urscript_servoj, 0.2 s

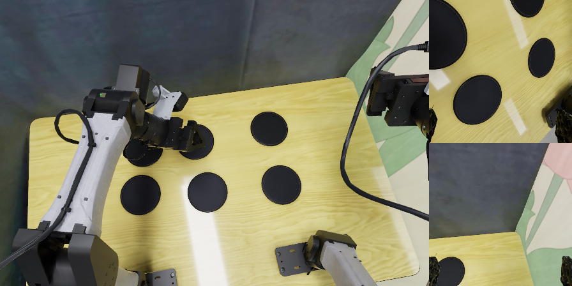R joints -22 62 97 -64 -6 -12, 260 -315 438, 84 -23 -48, -20 -97 12, 93. L joints -15 101 87 -69 35 5, 308 45 178, -6 -57 -82, -38 -74 55, 92. Camera 67 22 824, 33 -6 -94, -18 -98 0
servoj([-0.3918, 1.0759, 1.6994, -1.1240, -0.1051, -0.2064]) # right
rq_move(3) # right
servoj([-0.2703, 1.7612, 1.5156, -1.2052, 0.6109, 0.0946]) # left
rq_move(5) # left

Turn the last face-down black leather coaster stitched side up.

rq_move(2) # right
servoj([-0.2030, 1.7050, 1.5383, -1.2535, 0.5656, 0.1570]) # left
rq_move(3) # left
